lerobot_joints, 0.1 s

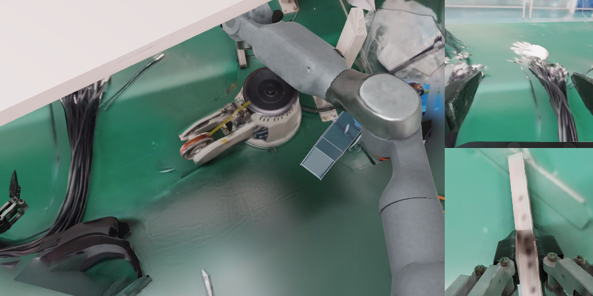R joints 16 67 -63 39 120 -33 39, 802 -275 22, 52 -15 -84, -25 -97 2, 18. L joints 73 -48 -49 -119 -45 35 11, 540 335 236, 93 -26 -28, -27 -96 2, 88. Camera 116 46 1174, 31 -13 -94, -38 -92 0
{"right_j1.pos": 16.4, "right_j2.pos": 67.2, "right_j3.pos": -63.0, "right_j4.pos": 38.8, "right_j5.pos": 120.4, "right_j6.pos": -32.9, "right_j7.pos": 39.0, "right_grip.pos": 21, "left_j1.pos": 72.9, "left_j2.pos": -47.5, "left_j3.pos": -49.5, "left_j4.pos": -119.4, "left_j5.pos": -45.2, "left_j6.pos": 35.1, "left_j7.pos": 10.8, "left_grip.pos": 100}

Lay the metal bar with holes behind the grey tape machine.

{"right_j1.pos": 17.2, "right_j2.pos": 68.2, "right_j3.pos": -66.1, "right_j4.pos": 36.9, "right_j5.pos": 121.1, "right_j6.pos": -32.9, "right_j7.pos": 37.3, "right_grip.pos": 0, "left_j1.pos": 72.9, "left_j2.pos": -47.5, "left_j3.pos": -49.5, "left_j4.pos": -119.4, "left_j5.pos": -45.2, "left_j6.pos": 35.1, "left_j7.pos": 10.8, "left_grip.pos": 100}
